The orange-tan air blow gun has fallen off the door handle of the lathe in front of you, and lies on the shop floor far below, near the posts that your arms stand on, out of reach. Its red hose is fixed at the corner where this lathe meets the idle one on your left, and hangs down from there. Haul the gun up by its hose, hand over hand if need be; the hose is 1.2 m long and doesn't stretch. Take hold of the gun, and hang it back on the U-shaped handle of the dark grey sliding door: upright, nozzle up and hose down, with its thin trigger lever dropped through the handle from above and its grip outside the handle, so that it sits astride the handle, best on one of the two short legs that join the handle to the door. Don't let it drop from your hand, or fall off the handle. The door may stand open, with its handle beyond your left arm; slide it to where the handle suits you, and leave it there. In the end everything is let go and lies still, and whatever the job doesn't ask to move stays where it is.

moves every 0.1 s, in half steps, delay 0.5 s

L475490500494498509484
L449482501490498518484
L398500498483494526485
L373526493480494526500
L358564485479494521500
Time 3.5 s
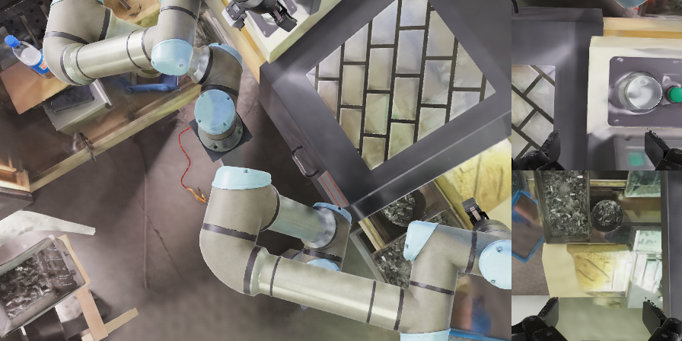C580 R634747258538589525448498586087 L519741389544586525446504584088

L368582477482496519500
L392614476486498514500
L409626478487498513500
L440646489486500511500
L456650499485502510500
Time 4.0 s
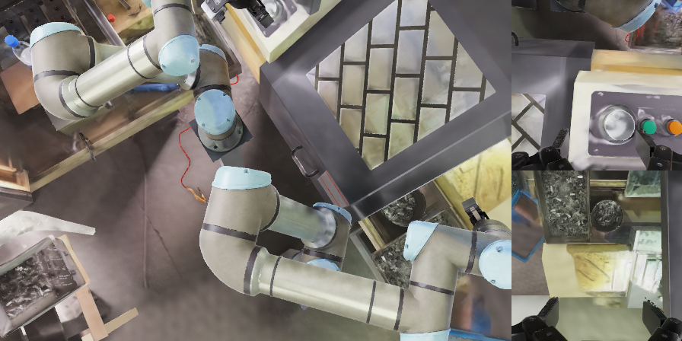C580 R634747258538589525448498586087 L501743389531594517443504582072

L475656514485504510500
L483656523485506510500
L489658528483506509500
L486658528482508507500
L480658523480508506500
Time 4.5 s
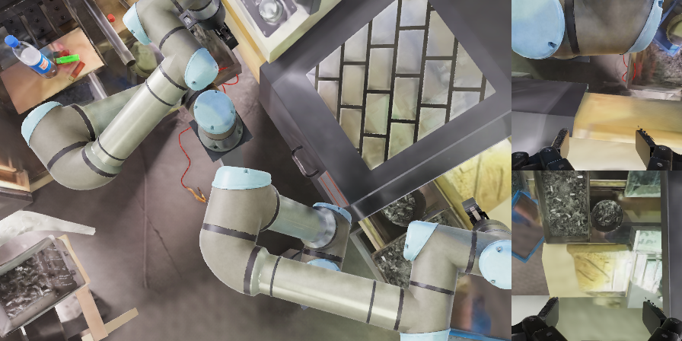C580 R634747258538589525448498586087 L480769385519598506442507581072

L475656517480508506500
L466656503480506503500
L459654496480504500500
L449650481480502495500
L442646474480500489500
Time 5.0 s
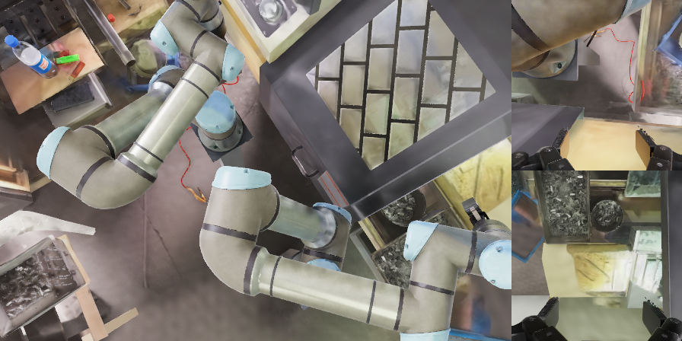C580 R634747258538589525448498586087 L476805390513599492445514582072

L430636468486490478500
L423628470491482472500
L415610476504472465500
L413600480511470463500
L406588481522464463500
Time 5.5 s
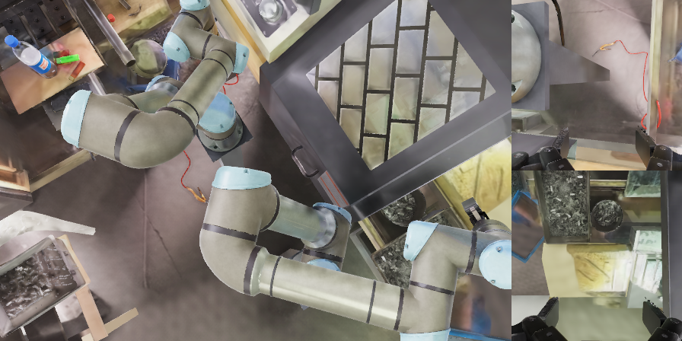C580 R634747258538589525448498586087 L467839390512597477448526581072

L404586481529462467500
L408594469534458471500
L416606457534456474500
L444624443528456480500
L467634437522456483500
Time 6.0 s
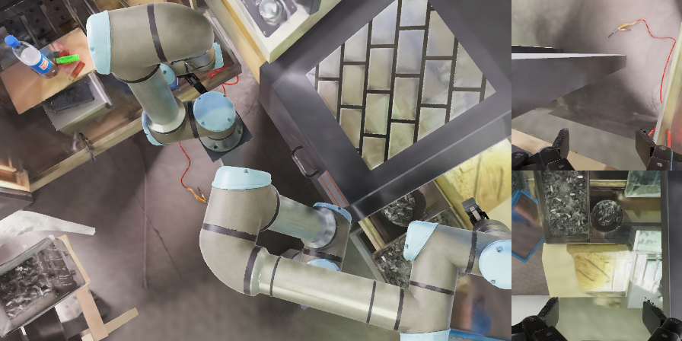C580 R634747258538589525448498586087 L449865384539590481444539573072

L504646439515462484500
L519648449514466483500
L529654470507470484500
L525656483501470487500
L518660498498472490500
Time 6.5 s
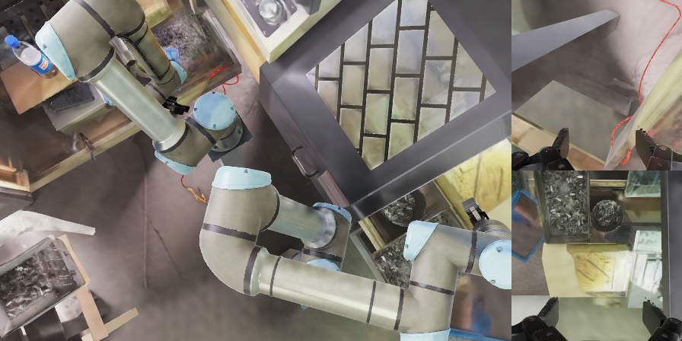C580 R634747258538589525448498586087 L431889375556581518429536561072

L513660504501474493500
L502660516506478497500
L495660520507478501500
L486658526509480506500
L482658527509480506500
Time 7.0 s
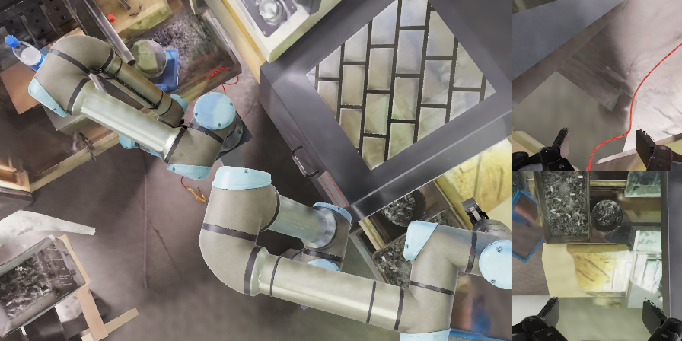C580 R634747258538589525448498586087 L435923367558572538420541544072

L475656529511482508500
L471656530513482510500
L471656527511480511500
L473656524509478511500
L479634519507480510500
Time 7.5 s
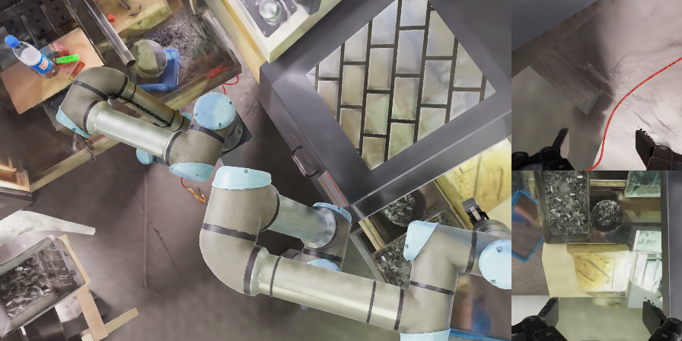C580 R634747258538589525448498586087 L434958371550570551413539531072

L482612513506482508500
L490560507504490504500
L499526501
hold
hold
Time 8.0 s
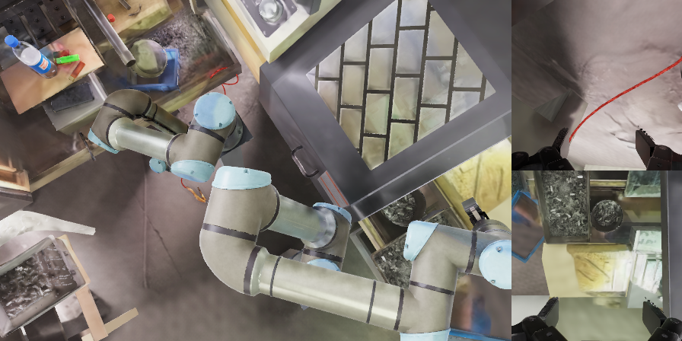C580 R634747258538589525448498586087 L427993377535569563407530520072

hold
L497518497502502510500
L494534497506506520500
L484556499509512531500
L479564502509514534500
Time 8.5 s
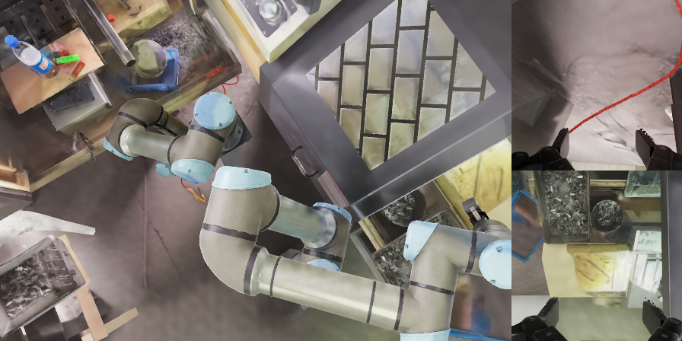C580 R634747258538589525448498586087 L425999379529568567405526515072

L469568509508518538500
L466564512506518540500
L463558520505522538500
L465556522503522537500
L465554527502524535500
L469554529500526534500
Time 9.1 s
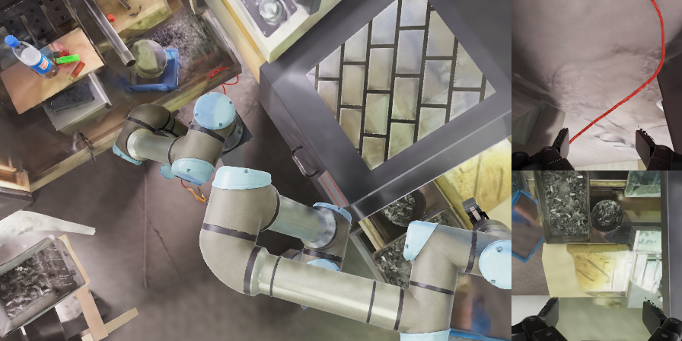C580 R634747258538589525448498586087 L422999379521570569403508522072

L475554531498528531500
L479554533495530531500
L486554534493530530500
L491552535492532528500
L499552535489532526500
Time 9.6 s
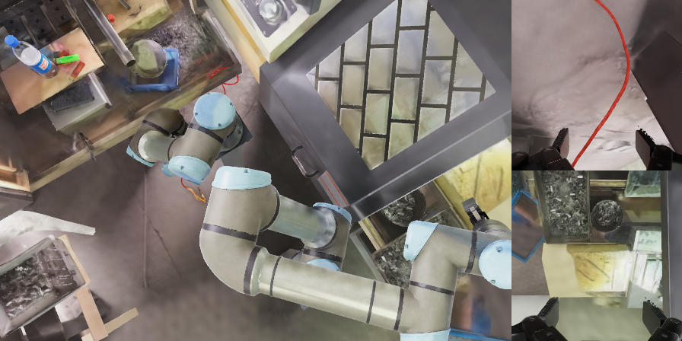C580 R634747258538589525448498586087 L414999384512572568410479538072

L503550534488534524500
L506540525489526517500
L506528517492520511500
L503514508494508506460
L501506504497504503460
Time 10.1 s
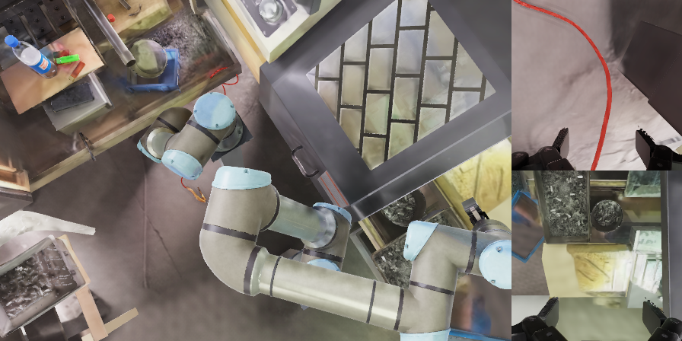C580 R634747258538589525448498586087 L410999391510577562428462559072

L500502500500500500460
L501500499500500500460
L500500500500500500460
L501500499500500500468
L497500503500500500479
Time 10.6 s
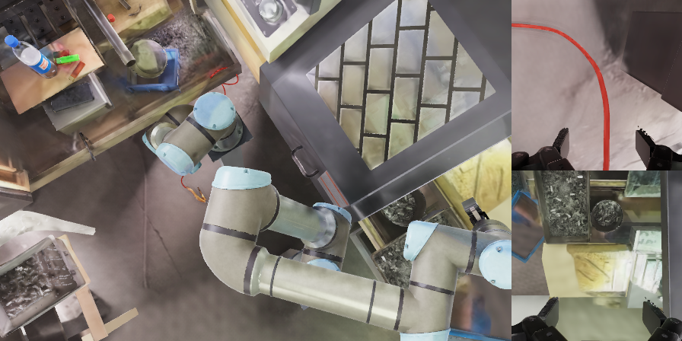C580 R634747258538589525448498586087 L411999396511583555443459572064

L499500501500500500494
L501500499500500500494
L500500500500500500494
hold
hold
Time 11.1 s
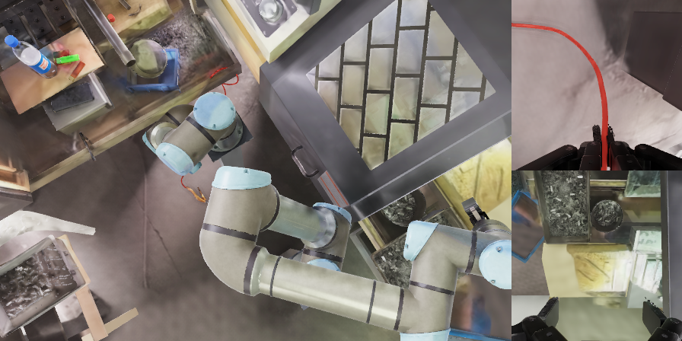C580 R634747258538589525448498586087 L411999396511583555443459572006

hold
hold
hold
hold
hold
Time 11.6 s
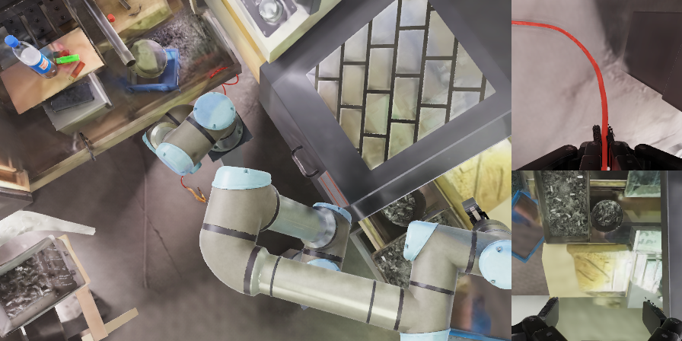C580 R634747258538589525448498586087 L411999396511583555443459572006

hold
R476510524497496500500 L494480475506488494494
R454518550493490499500 L488460449513476490494
R415534584490484496500 L506428425515464473494
R396540595487480493500 L529414422514462463494
R377550598489478492500 L554396433509468453494
R374550592489476492500 L560392450507472456494
R368556581493476490500 L562378474502482455494
R365558575494476489500 L556368485501484453494
R365566564497474486500 L542358491495492456494
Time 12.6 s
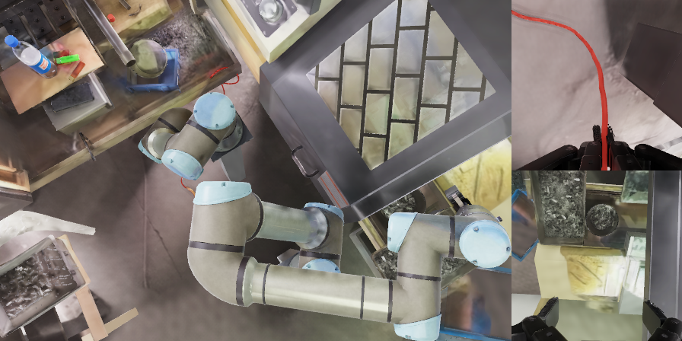C580 R624751268538590523443503582087 L411999387510578562429462560006

R364568560498474487500 L537358488491494461494
R362574550500472489500 L530352484484500465494
R361576545503474491500 L527348481483502469494
R363584537503472491500 L527344476478504473494
R365586533504472493500 L528348471479504476494
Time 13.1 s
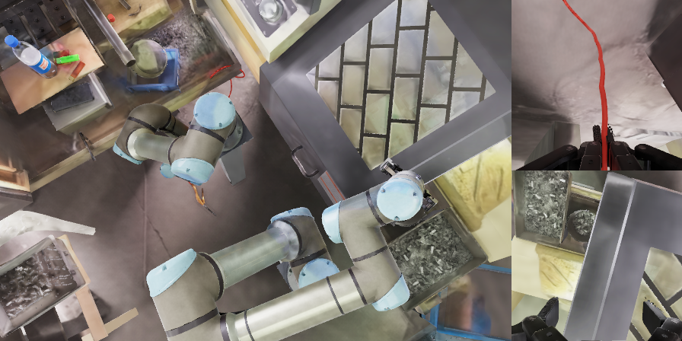C580 R595763287540588524429513570087 L424999378525570567411490545006

R366594523503472494500 L527354473480504480494
R366596517504474496500 L521360473483504483494
R369602506503474497500 L514386480487504490494
R370602499503474497500 L510408484490504493494
R374606486500474497500 L507430490493504496495
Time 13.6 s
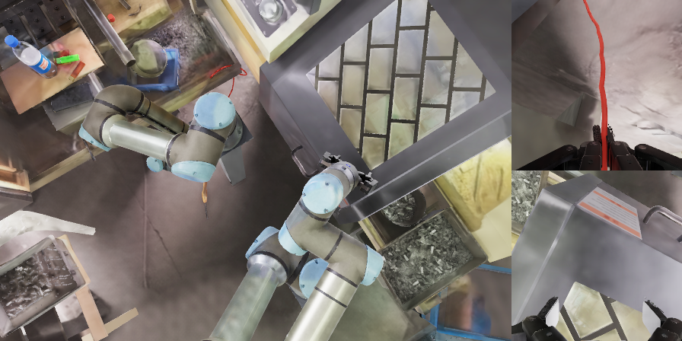C580 R564781298541585534417519553087 L432977373543569558412519544006

R375606479499476496500 L507434490493506496494
R379608469499476496500 L506438491494506497495
R378608465501474496500 L504438493494506497494
R381608459503472494500 L501438493496504499495
R379604458503472494500 L500438494496506499495
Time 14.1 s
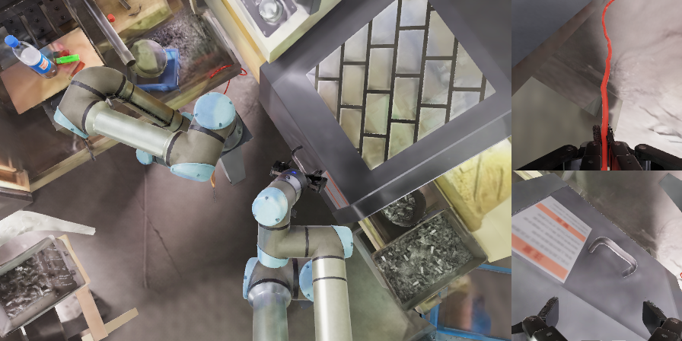C580 R535802300535582544409520536087 L436951368552570548416533544006

R376602460507472496500 L496436496497506500495
R372600465510472498500 L494432497497506500495
R368596472513474501500 L492414500496510501495
R365594478514474503500 L492398500494512503495
R367596482516476507500 L483374509497518506495
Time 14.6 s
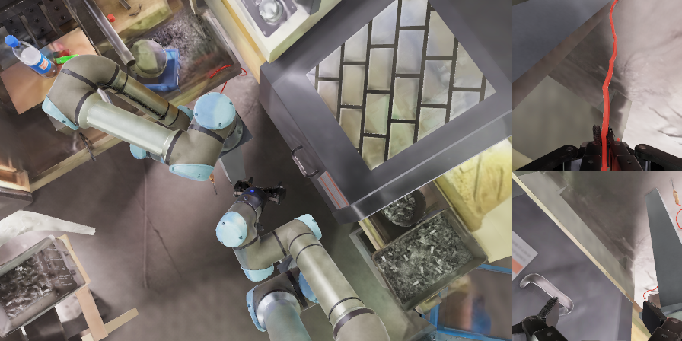C580 R507826293529581552404523517087 L437937366556571542419537545006

R368600483517478508500 L478362514500518508495
R375606482516480513500 L471356524506522511495
R378610479514480514500 L469362526507520513495
R388620477514480517500 L454368530510518515495
R394624477513482518500 L441372529510514518495
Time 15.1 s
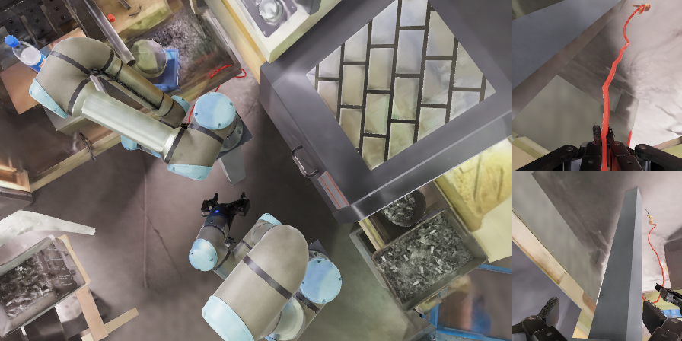C580 R478848287516576563403523498087 L435918366558573536422538550006

R405634477513482518500 L439370525510512518495
R411636477512482520500 L451368519512512517495
R419644480512482522500 L472368506509512514495
R426646484510482524500 L484370496507512510495
R435652495510482527500 L510382479501512501495
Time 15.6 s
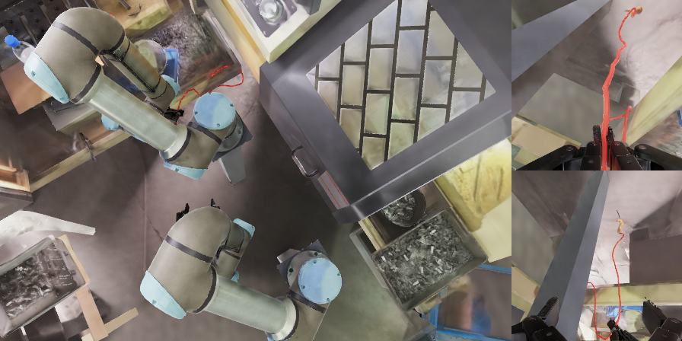C580 R450873282498568573402513485087 L428887371556577531427528563006

R439654502512480528500 L525394471499510496495
R448640542523482531500 L524400467496508493495
R454626573530482532500 L510394470494504494495
R476574622540492525500 L488382475496500496495
R493534644541500518500 L480372478
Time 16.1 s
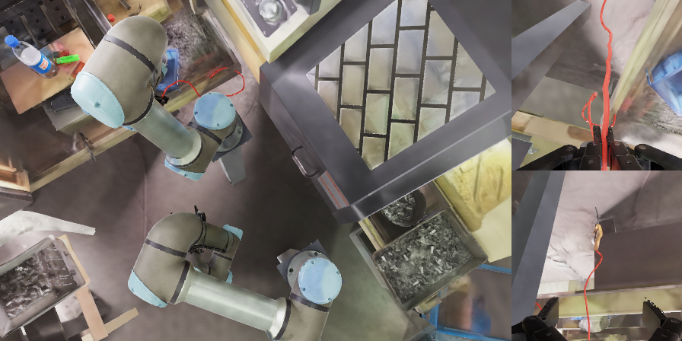C580 R431904279476559577404498472087 L420858373551580530431517571006

R513486661541510507500 L476360476499494496495
R524470658540514502500 L478354473497494494495
R528464626530514498500 L488378475497494494495
R527468599521512498500 L494404477499496496495
R516484546510506498500 L501452487
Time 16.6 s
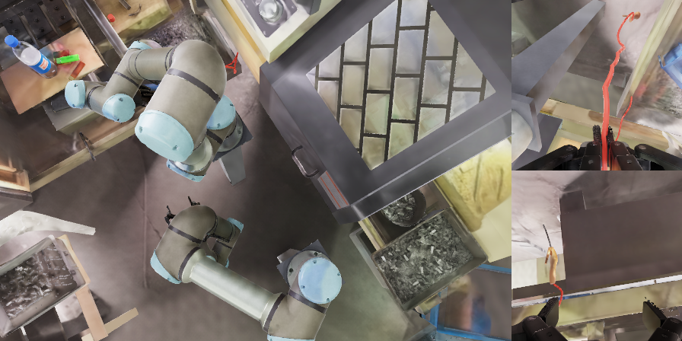C580 R420930293456534583410484458087 L423834367556579525435522573006

R507492521 L497478494
hold
hold
hold
hold
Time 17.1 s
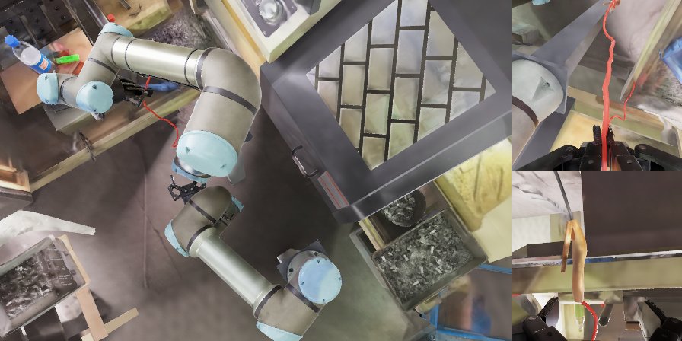C580 R425924322463511592407493464087 L420807361558577526434526570006

hold
hold
hold
hold
hold
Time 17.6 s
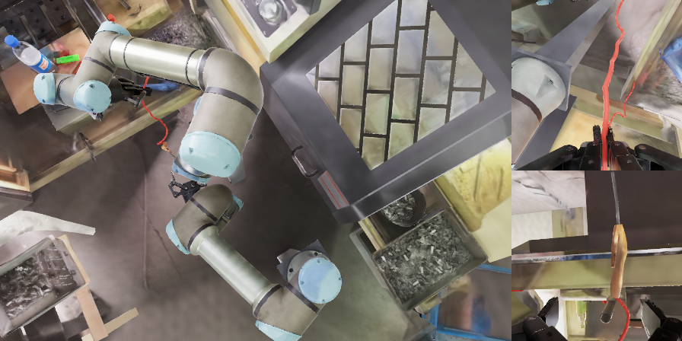C580 R425923324464510593407493464087 L420806361558577526434526570006

hold
hold
hold
hold
hold
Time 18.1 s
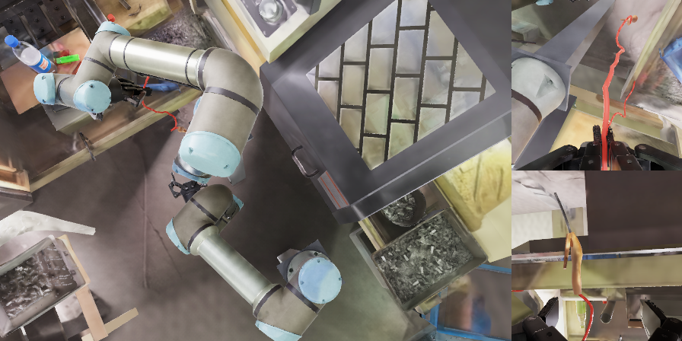C580 R425923324464510593407493464087 L420806361558577526434526570006

hold
hold
hold
hold
hold
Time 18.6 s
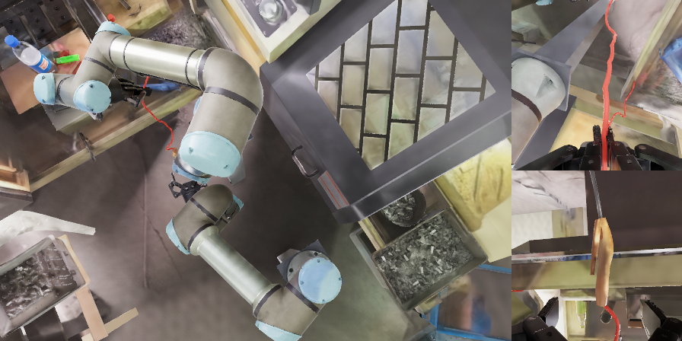C580 R425923324464510593407493464087 L420806361558577526434526570006

hold
hold
hold
hold
hold
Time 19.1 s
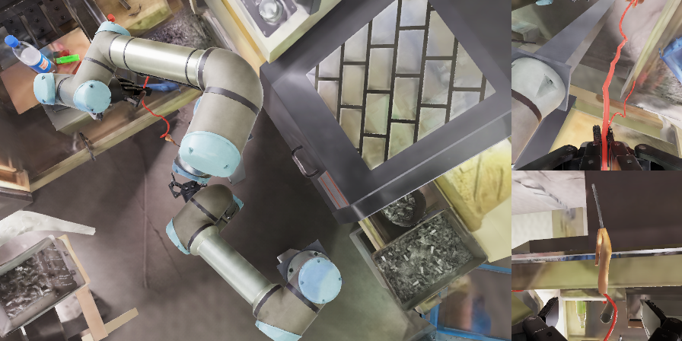C580 R426923324464510593407493464087 L420806361558577526433526570006

hold
hold
hold
hold
hold
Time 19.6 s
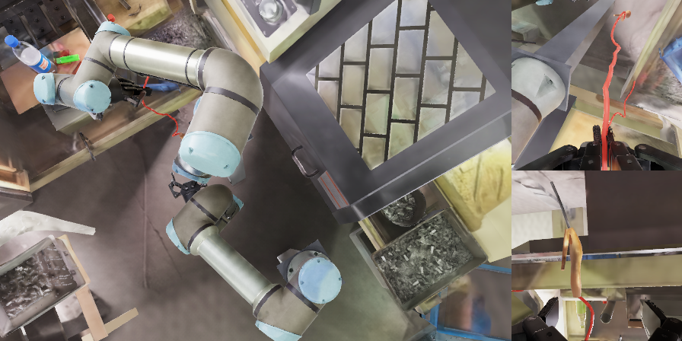C580 R426923324464510593407493464087 L420806361558577526433526570006

hold
hold
hold
hold
hold
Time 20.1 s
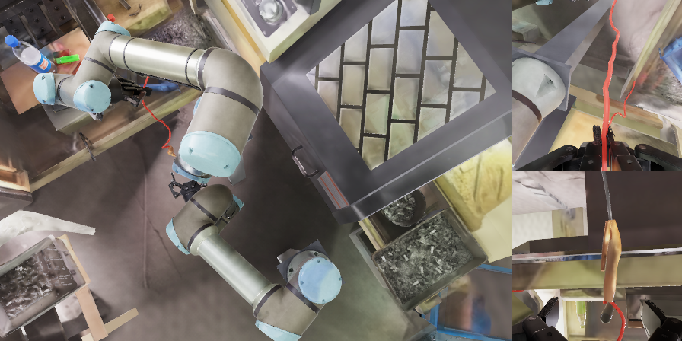C580 R426923324464510593407493464087 L420806361558577526433526570006

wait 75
R495502520499504499468
R491504541497506497468
R482506575494512497469
R476504594493514496485
R472504606493518496500
R473504605493518496500
R477504592494516497500
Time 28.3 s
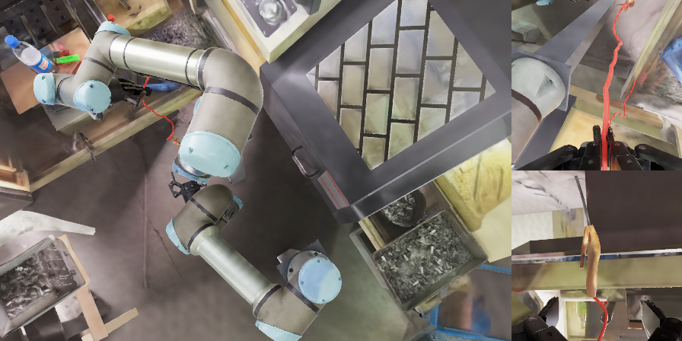C580 R425924325465511593406494465079 L420806361558577526433526570006

R481504579494512497500
R486500554497508497500
R493502538499506499500
R497502517499502499460
R500502508500502500460
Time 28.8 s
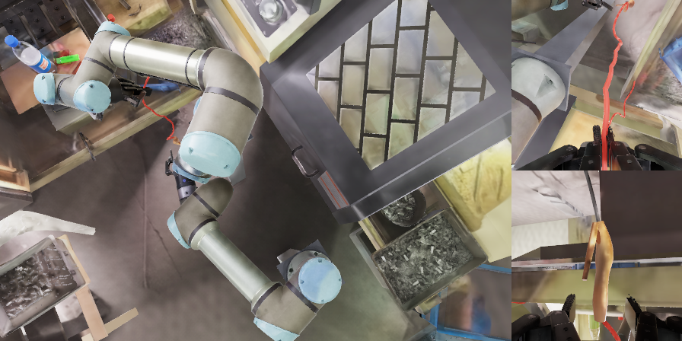C580 R420926345476517596403495477056 L420806361558577526433526570006

R500500500500500500460
R499494501501500501461
R501500499500500500476
R501500501500500500479
R500498503500500500479
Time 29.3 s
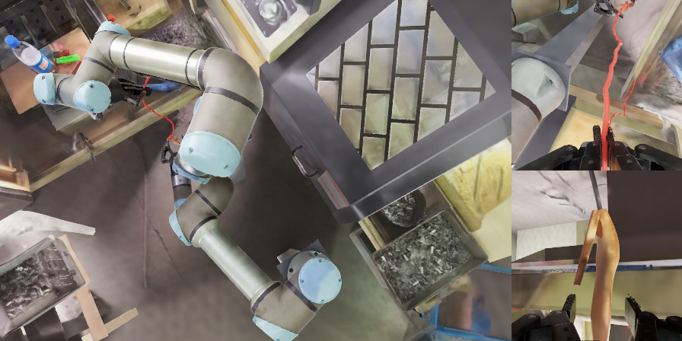C580 R418927355481520596402497482047 L420806361558577526433526570006

R499500501500500500479
hold
hold
hold
hold
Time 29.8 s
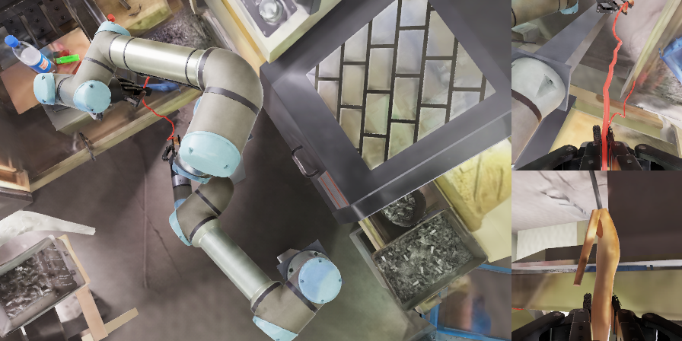C580 R418927355482519596402496482021 L420806361558577526433526570006

hold
hold
hold
hold
hold
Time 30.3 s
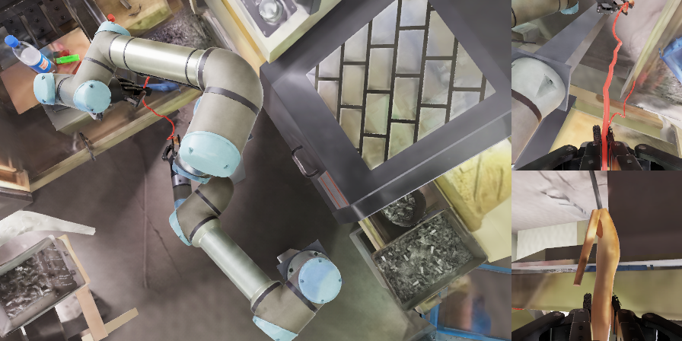C580 R417926356482519596402496482021 L420806361558577526433526570006

R494498483499500513490 L501506504494506503540
R485498466497498525490 L500512508490514504540
R477486444495500548490 L500524517479526504540
R474476435492502559490 L499530521473534505539
R478456437491508569490 L500536525468540505527
R480438449491512569490 L499534524469542506514
R487420465492516568490 L499536524469540506500
R493410473494516567490 L499534524470540507500
R501398487494518567490 L497536523470540507500
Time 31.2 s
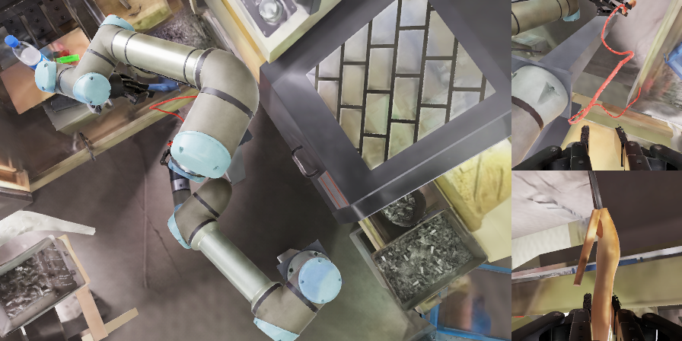C580 R415926349478518596404478482021 L420809363559580514440531574036

R506394491492520568490 L496536521469540509500
R509388503491520567490 L490538518468538510500
R509386506492518568490 L489538514468538510500
R512382517491516567490 L482538510468538510500
R516380521491516567490 L477540506466538509500
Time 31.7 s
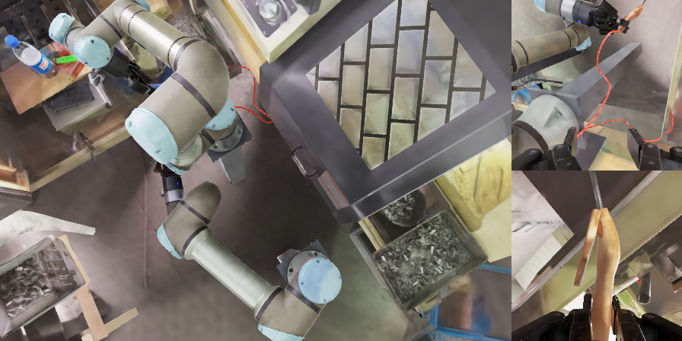C580 R412911339480513597428431494021 L420817368553581476463548580056

R520378528489516562490 L469542503465536510500
R522380532492516559490 L465544499465536510500
R526382536494516555490 L458544495466534509500
R529384539495516551490 L455544492465536507500
R527404532498514540490 L460536495470528505500
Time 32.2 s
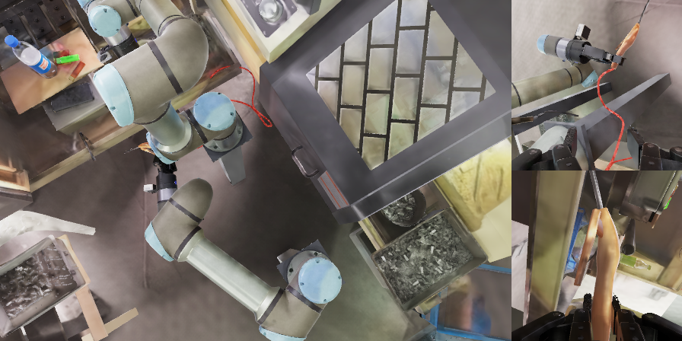C580 R414887339488511599472404507021 L418825371535574443482565574056

R522424527499510530490 L469528498476524505500
R511462514500504514490 L483514500489510503500
R507480507500502506490 L492506500494506503500
R500496500
R500496500
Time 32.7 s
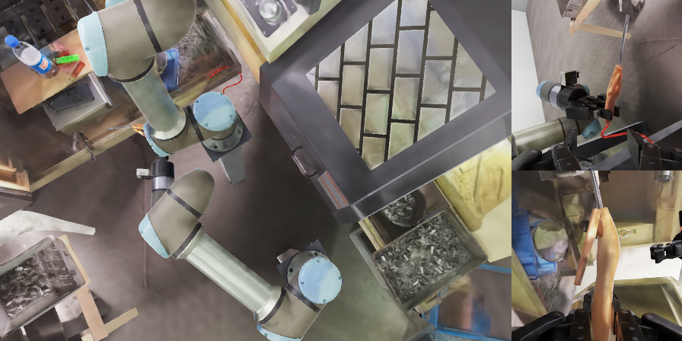C580 R419862347494513599516402514021 L409835370511557418495582557056

hold
hold
hold
hold
hold
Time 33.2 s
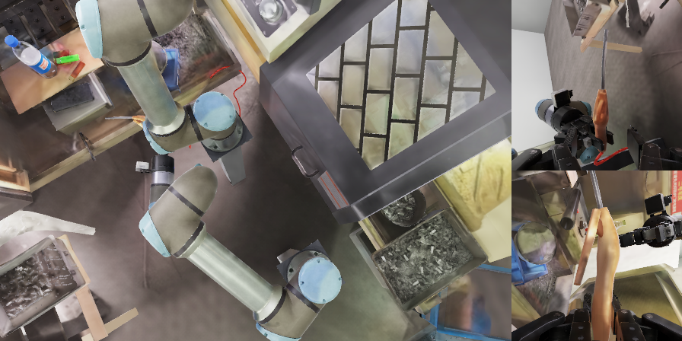C580 R421855349496513599525404514021 L406838370504550414498586550056

hold
hold
hold
hold
hold
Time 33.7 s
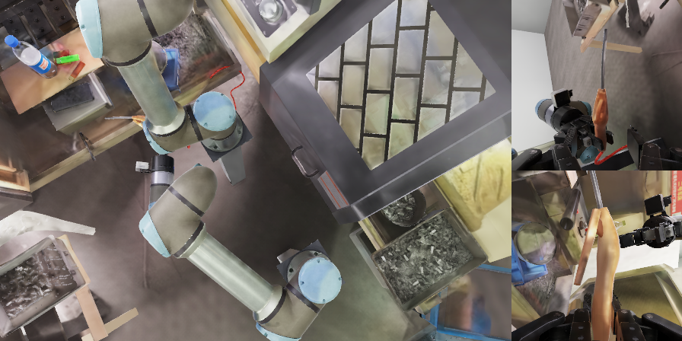C580 R421855349496513599525404514021 L406838370504550414498586550056

L503510483
L504520465
L505536438
L503544425
L505546421501498499500
L505542426
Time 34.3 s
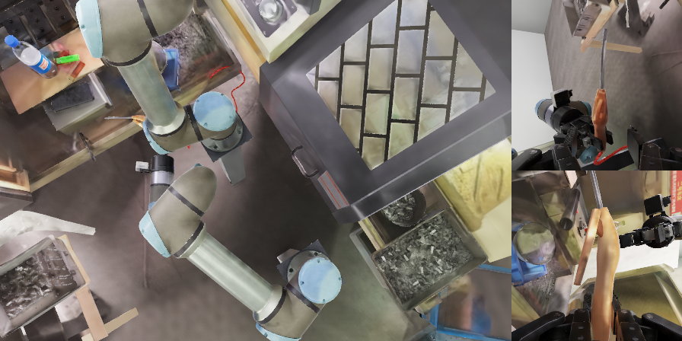C580 R421854349497513599525404513021 L406838370504550414498586550056

L505534441
L505528452
L503514475500500500460
L500506489499500499460
L499500499500500500460
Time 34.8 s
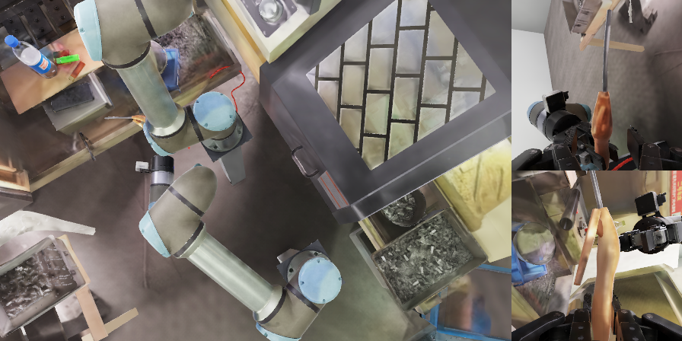C580 R421854349497513599525404513021 L407846356504550414498586550056

L499500501500500500460
L500500500500500500472
L500500500501500499472
L500500500501500499472
hold
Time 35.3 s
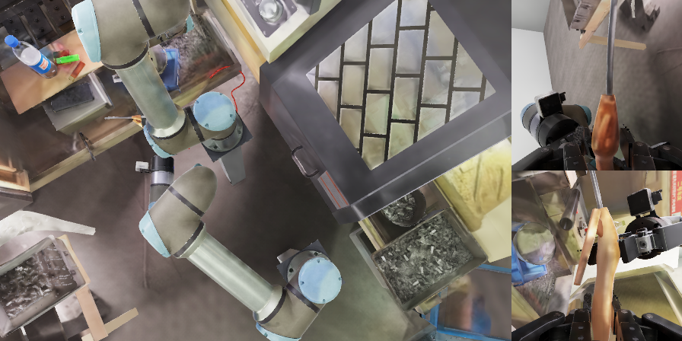C580 R421854349497513599525404513021 L408850348505550414498587550035

hold
hold
hold
hold
hold
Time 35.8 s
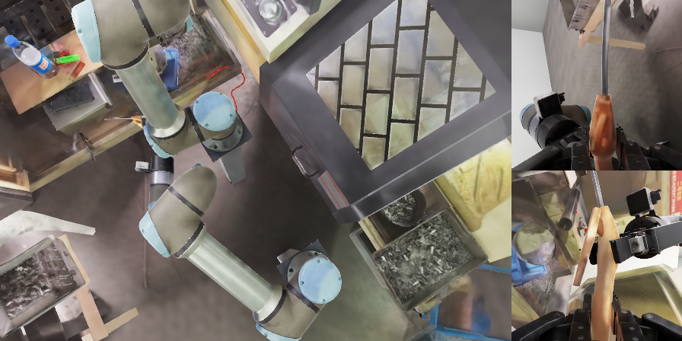C580 R421854349497513599525404513021 L408850348505550414499586550028

hold
hold
R500500500500500500534
R500500500500500500534
R500500500500500500534
R500500500500500500525
R500500500500500500513
R500500500
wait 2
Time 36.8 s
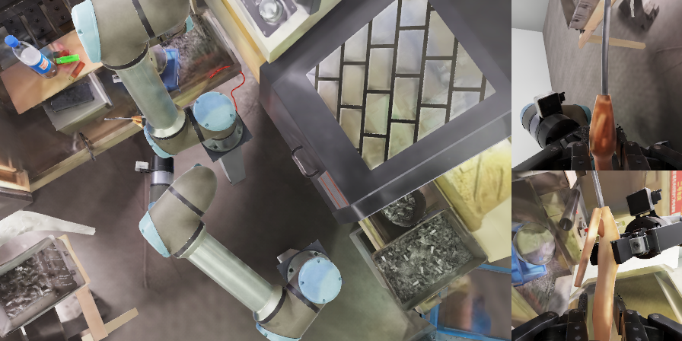C580 R421854349496513599525404513036 L408850348505550414499586550028

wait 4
R501500493 L500500517
R501500487 L499500533
R501498476 L499500561
R500494472 L499500575
R497498472496500499500 L514474583509488517490
R491502477493500496500 L529448579519476532490
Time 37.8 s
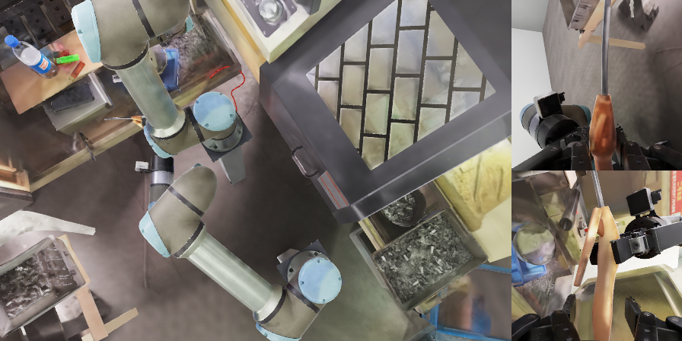C580 R421854349496513599525404513055 L408850348505551414499586551028

R491510472487500490500 L552416570526464545490
R495512462484500487500 L560408567526460545490
R502510446477500483500 L576396554525456546490
R505506441476500482500 L584396549523454548490
R513488432474500480500 L597392536520454545490
